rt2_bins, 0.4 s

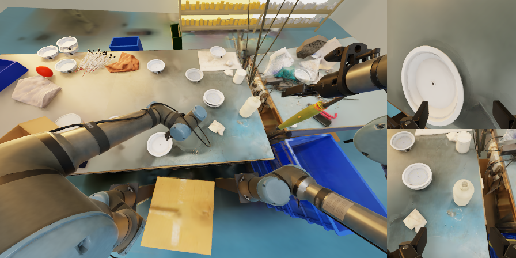R 370 -452 420, 48 -2 -88, -2 -100 1, 87. L 325 87 66, -9 49 -87, 15 -85 -50, 88. Camera 89 7 757, 40 -8 -91, -8 -100 5

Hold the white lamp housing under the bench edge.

0 128 128 128 128 128 128 0 127 136 113 128 128 128 164
